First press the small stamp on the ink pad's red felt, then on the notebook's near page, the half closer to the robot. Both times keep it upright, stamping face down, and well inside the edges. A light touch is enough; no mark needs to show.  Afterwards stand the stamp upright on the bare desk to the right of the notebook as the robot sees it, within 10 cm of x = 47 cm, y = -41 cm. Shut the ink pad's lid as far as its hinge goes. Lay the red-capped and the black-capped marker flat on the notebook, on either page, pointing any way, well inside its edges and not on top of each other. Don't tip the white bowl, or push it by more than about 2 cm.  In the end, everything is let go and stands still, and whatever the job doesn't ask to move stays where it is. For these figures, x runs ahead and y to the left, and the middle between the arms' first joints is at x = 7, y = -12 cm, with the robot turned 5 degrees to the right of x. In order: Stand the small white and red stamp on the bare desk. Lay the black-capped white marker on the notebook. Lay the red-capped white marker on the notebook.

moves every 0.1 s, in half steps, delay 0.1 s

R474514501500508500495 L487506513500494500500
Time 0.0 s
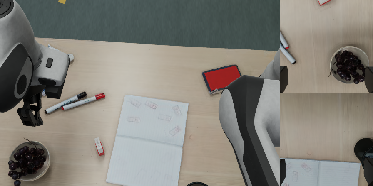C564 R560684319499600501489501401085e549601201 L441689332501600495487495401085e424600219

R448528505500518500495 L475510525502488500500
R422542506500524500500 L462516536502482500500
R428544504500522500500 L464516534502482500500
R424550504498524500495 L460520538500480502500
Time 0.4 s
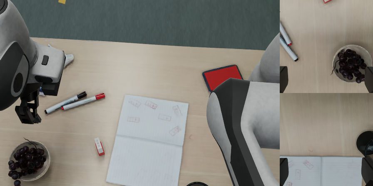C564 R553686320500600501481501402080e548601201 L438690335502600497492497400085e425599220

R422552506498526502495 L460520542500480504500
R414556506500530502500 L454522546500478504500
R428548506500524502500 L460520540500482504500
R426550504498524502500 L458520540500480504500
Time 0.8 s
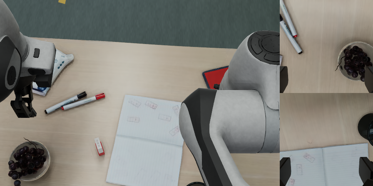C564 R542692321501600501469501405075e547600204 L433692340502600498501498400085e427597225

R424552506498528502500 L456520542500480504500
R414556506498530502500 L452522545502478504500
R428548504498524502500 L458520538500482504500
R426550504498524502491 L456522538500480506500
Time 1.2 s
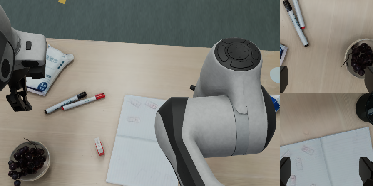C564 R531698322501600501458501409075e545599207 L428695345503600499509499400085e427596230

R422552504498528502491 L454522542500480506500
R414556506498530502494 L450522547500478506500
R426548504498524502500 L458520540500482504500
R424548506498524502495 L469516528498488504500
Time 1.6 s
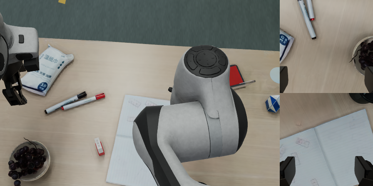C564 R521704322501600501447502415066e544597213 L423697350502600501518500402085e428594235

R418548508498528504495 L481512517498492504500
R408550509498530504500 L487508511498494504500
R422544508496524504500 L488506509500496504500
R420546508496526504495 L488504507
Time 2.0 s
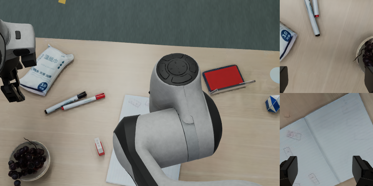C564 R511710323502600502437503422061e542595219 L421698351502600500520500402085e428594238

R416548510496528504495 L488504507
R408552511496530504500 L490506505
R424546510496524502500 L494504504
R427548512496526502496 L496504502
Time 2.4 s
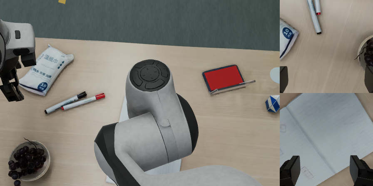C564 R499716323501600502428502430055e540594227 L420698352500600500521500402085e428594239

R427550516496528502500
R419554518496530502500
R429546516496524502500
R425548516496524502500
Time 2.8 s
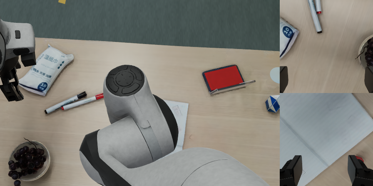C564 R489722324501600502420502440051e539594238 L420698352500600500522500402085e428594240

R421550516496526502500
R415552514496528504500
R423548512494526504500
R434552509494524506500
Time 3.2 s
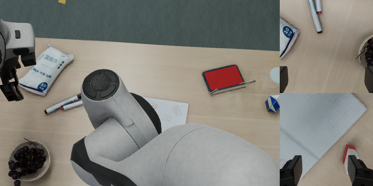C564 R479727325502600503413503450051e539595251 L420698352500600500522500402085e428594240

R446550509494520504500
R454550506494518504500
R458546502494516504500
R464540502496514504500
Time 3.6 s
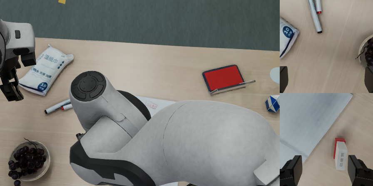C564 R473732326501600501409501458051e540597262 L420698352500600500522500402085e428594240

R472534503496512502500e480518537
R476528503498510500500
R478526501498508500500
R476524499498508502500
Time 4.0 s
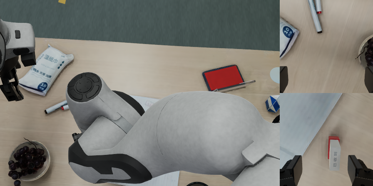C564 R470736327501600501408501462051e538599266 L420698352500600500522500402085e428594240

R478524499498510502500
R482520501498508502500
R486516499498506502500
R488512499
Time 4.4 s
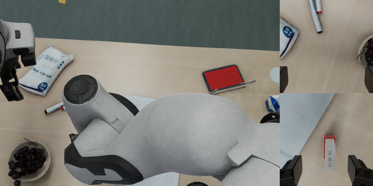C564 R468738326501600501407501464051e535600266 L420698352500600500522500402085e428594240

R492512500
R494512500
R494512500
R492510500
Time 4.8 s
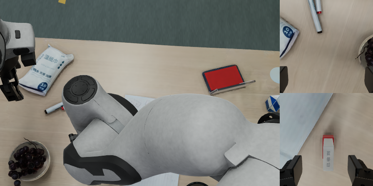C564 R468738326500600501406500465051e534600266 L420698352500600500522500402085e428594240

R494508500
R496504500
hold
hold
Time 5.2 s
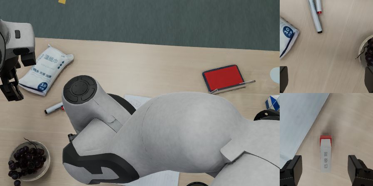C564 R467739326500600500406500465051e534601268 L420698352500600500522500402085e428594239

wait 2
R500512500500500500492
R500524502500500500492
R498534502500500500495
R498536500
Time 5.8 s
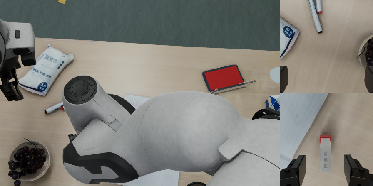C564 R467741327499600500406499466043e533602269 L420698352500600500522500402085e428594239

R498532500
R496526502e472510503
R498522504e472508499
R496518502
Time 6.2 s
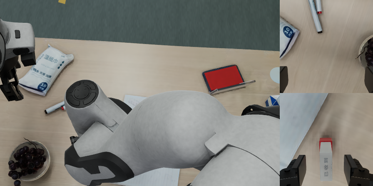C564 R468746327500600500405500467043e530603270 L420698352500600500522500402085e428594239

R496518500
R498516502
R500512504
R500508504e486504497
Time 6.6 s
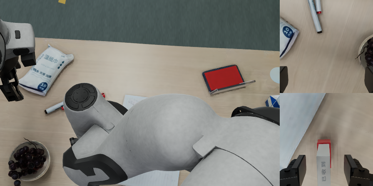C564 R467748326500600500405500468043e527604270 L420698352500600500522500402085e428594239

R500504504e488502495
hold
hold
hold
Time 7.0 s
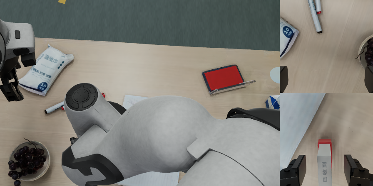C564 R467748327500600500405500467043e526604270 L420698352500600500522500402085e428594239

R502500502500496500460
R502500502500498500460
R500500500500500500461
R498500498500500500470
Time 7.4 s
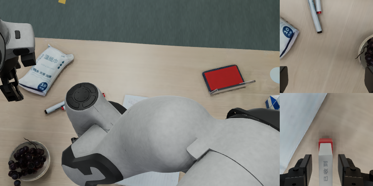C564 R467748327500600500406500466021e526604269 L420698352500600500522500402085e428594239

R498500498500500500479
R500500498500500500487
R500500500500500500487
R502500500500500500487
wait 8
R500478500
R500456500
R519444519
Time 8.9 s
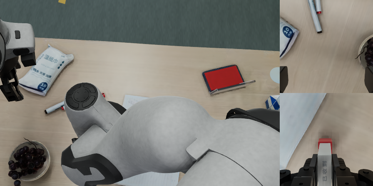C564 R467748327499600500406499466014e527604269 L420698352500600500522500402085e428594239

R542436536
R556438545
R571452556
R575468560e522490491
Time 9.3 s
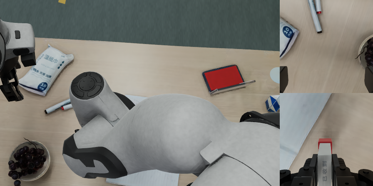C564 R472741334498600501406499466014e530602267 L420698352500600500522500402085e428594239

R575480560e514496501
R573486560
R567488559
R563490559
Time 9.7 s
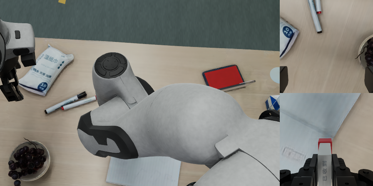C564 R484739344499600502406499466010e532602268 L420698352500600500522500402085e428594239

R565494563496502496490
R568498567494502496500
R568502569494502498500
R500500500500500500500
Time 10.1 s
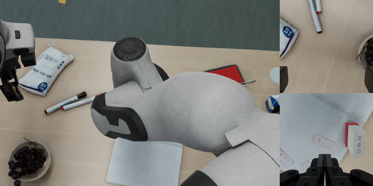C564 R494738354499600502406500467001e534602270 L420698352500600500521500402085e428594239

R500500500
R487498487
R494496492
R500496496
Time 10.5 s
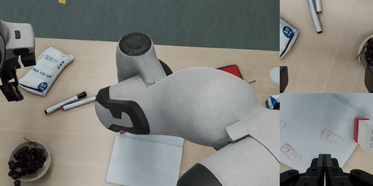C564 R494739355499600502406500466001e534603272 L420698352500600500521500402085e428594239

R500496496
R485470481500502500520
R470444467498500500520
R453440450498500498537
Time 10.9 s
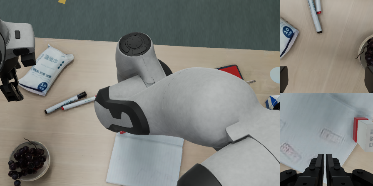C564 R493737354499600502406499465013e534602270 L420698352500600500521500402085e428594239

R449444439496502498528
R455458436496502496520
R473474447496502494512
R490496460496502494512
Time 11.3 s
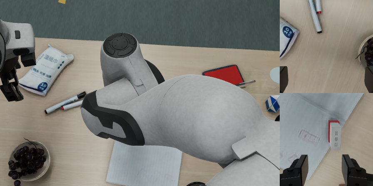C564 R483731348497600502407498464042e535600266 L420698352500600500521500402085e428594239

R503512474498502494508
R507520480498502494505
R505522484
R499522488
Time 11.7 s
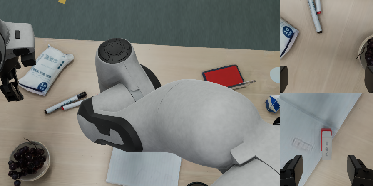C564 R484733345498600500407499464050e534600265 L420698352500600500521500402085e428594239

R496522492
R494524494
R494524494
R496520494
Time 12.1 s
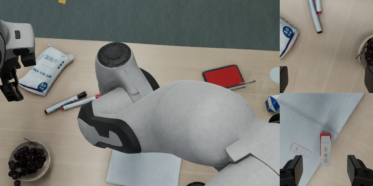C564 R483736344499600500407499464050e533600266 L420698352500600500521500402085e428594239

R496514496
R498508498
R498506498
R498504498
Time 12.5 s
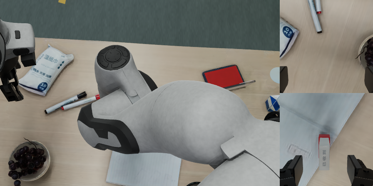C564 R483737344499600500407499464050e533601267 L420698352500600500521500402085e428594239

R498504498
R498504498
hold
hold
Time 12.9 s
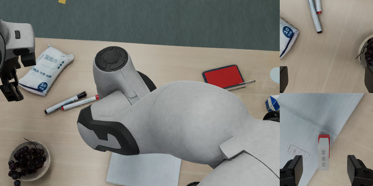C564 R482738343500600500406500465050e532601267 L420698352500600500521500402085e428594239

hold
hold
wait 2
R502514502498500500493
R502526502498502500493
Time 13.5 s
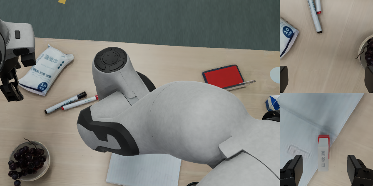C564 R482738343500600500406500465047e532602268 L420698352500600500521500402085e428594239

R502534502
R502536504
R502532504
R500524506
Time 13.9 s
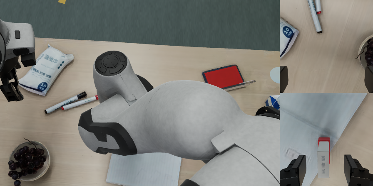C564 R483743343501600500406501465043e531603270 L420698352500600500521500402085e428594239

R500520506
R500518506
R500518506500504502500
R500516506
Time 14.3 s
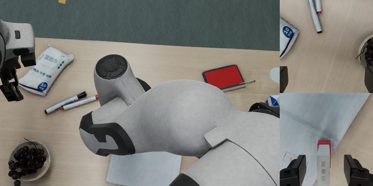C564 R483746343501600500406501466043e529604272 L420698352500600500521500402085e428594239

R500510506e486506503
R500506504e488504501
R498502504
R498500504
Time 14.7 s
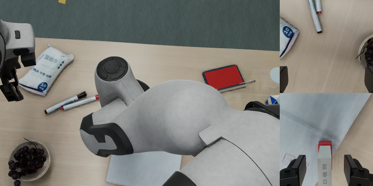C564 R483747343501600500406501467043e528605272 L420698352500600500521500402085e428594239

R498498504
R500498504
R500500504500498500460
R498500504500498500460
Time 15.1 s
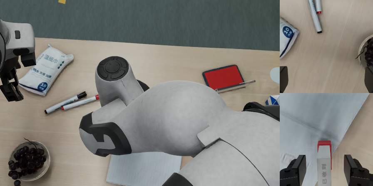C564 R483747343500600500405500468039e528605272 L420698352500600500521500402085e428594239

R498500502500498500461
R498500502500498500470
R498500502500498500479
R500500500498500500487
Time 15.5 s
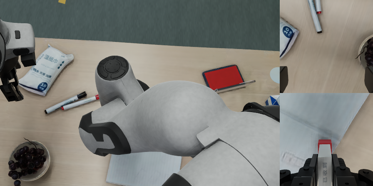C564 R483747344500600500406500467014e528605272 L420698352500600500521500402085e428594239

R500502500498500500487
R500500500498500500487
hold
hold
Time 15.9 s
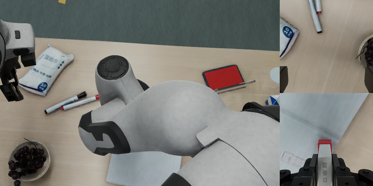C564 R483747344500600500406500467014e527605272 L420698352500600500521500402085e428594239

hold
hold
hold
hold
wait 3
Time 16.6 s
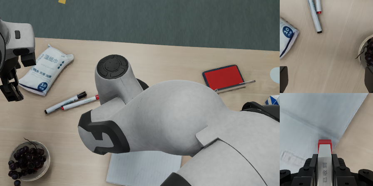C564 R483747344500600500406500467014e527605272 L420698352500600500521500402085e428594239

hold
R502478498
R502456498
R521444515
R542436532
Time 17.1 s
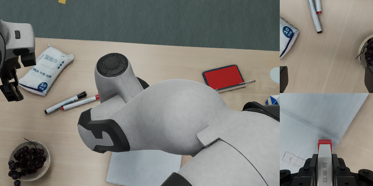C564 R483745344500600498406500467014e529604272 L420698352500600500521500402085e428594239

R556438541
R571454550
R575468554
R575480554
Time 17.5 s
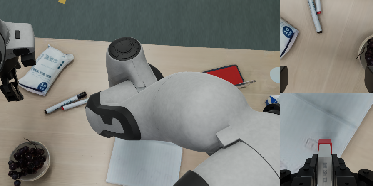C564 R492739352500600499406500467014e533603271 L420698352500600500521500402085e428594239

R573488556
R571492558502502500490
R569496561
R569498563
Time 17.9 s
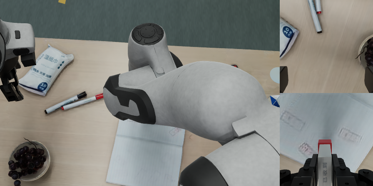C564 R504738360500600499405500468014e536603273 L420698352500600500521500402085e428594239

R569500565
R569500565
R573500560
R575502558
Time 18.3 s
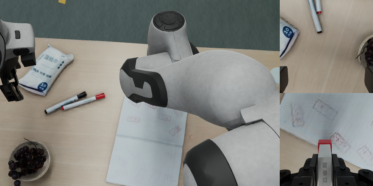C564 R516738369500600499405500468014e538605277 L420698352500600500521500402085e428594239

R577500554
R581500548
R584500544502502498490
R586500538
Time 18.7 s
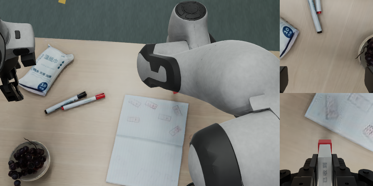C564 R529738376500600499405500468014e540607281 L420698352500600500521500402085e428594239

R588498536
R588498534
R588498534
R588498534
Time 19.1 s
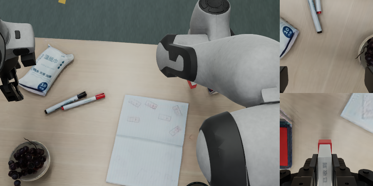C564 R543739380500600500405500469014e544608284 L420698352500600500521500402085e428594239

R588498534500502500490
R584498532
R561498527
R549498525
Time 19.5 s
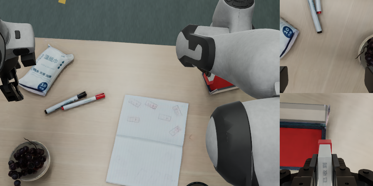C564 R556739384500600499405499470014e547609287 L420698352500600500521500402085e428594239

R539498522
R537498520
R535496518
R533496516
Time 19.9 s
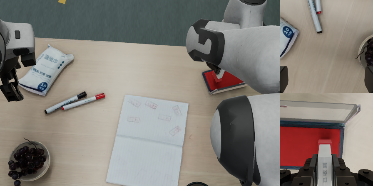C564 R562739386500600499405499469014e549611288 L420698352500600500521500402085e428594239

R527496515
R523496513
R521496513
R521496513
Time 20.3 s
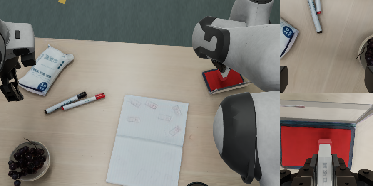C564 R565739387500600499405499469014e550612289 L420698352500600500521500402085e428594239

R521494513
R517494511
R511494509
R506494508
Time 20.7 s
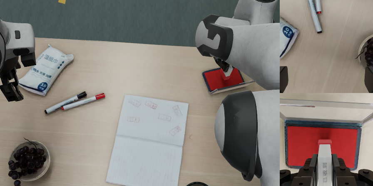C564 R567739387500600499405499469014e551612290 L420698352500600500521500402085e428594239

R504494506
R502496506
R502498504
hold
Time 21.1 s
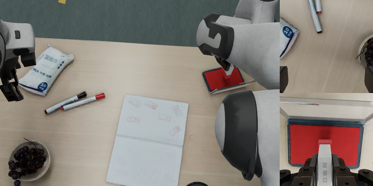C564 R568739388500600500405500470014e551612290 L420698352500600500521500402085e428594239

hold
hold
hold
hold
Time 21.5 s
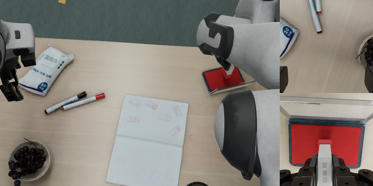C564 R568739388500600500405500469014e550612290 L420698352500600500521500402085e428594239

hold
R500514498
R500524498
R500532500
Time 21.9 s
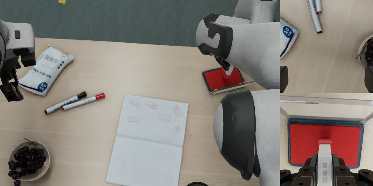C564 R568740388500600499405500470014e550613291 L420698352500600500521500402085e428594239

R500532502
R500528506
R501524510
R501522510
